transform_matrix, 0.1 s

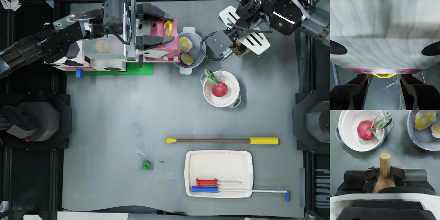R 212 -163 120, -27 8 -96, 77 61 -16, 18. L 224 22 269, -1 -100 -9, 100 -1 -1, 39. Camera 9 3 859, 3 5 -100, 0 -100 -5
right matrix: -0.575 0.774 -0.265 0.212 0.787 0.612 0.080 -0.163 0.224 -0.163 -0.961 0.120; gripper: 0.018
left matrix: -0.013 1.000 -0.011 0.224 0.093 -0.010 -0.996 0.022 -0.996 -0.014 -0.093 0.269; gripper: 0.039

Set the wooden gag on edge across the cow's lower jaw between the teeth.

right matrix: -0.415 0.829 -0.376 0.217 0.848 0.502 0.171 -0.157 0.330 -0.248 -0.911 0.130; gripper: 0.000
left matrix: -0.013 1.000 -0.011 0.224 0.092 -0.009 -0.996 0.022 -0.996 -0.014 -0.092 0.270; gripper: 0.033
